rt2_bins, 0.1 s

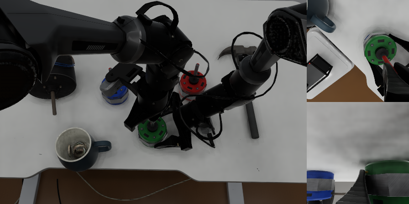R 260 -20 22, -14 74 -66, -98 -18 0, 70. L 258 -6 122, 0 0 -100, 77 -64 0, 8. Camera 4 -7 685, 45 0 -89, 1 -100 1

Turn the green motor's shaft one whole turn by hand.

0 128 128 128 128 128 128 107 128 128 128 128 128 87 255
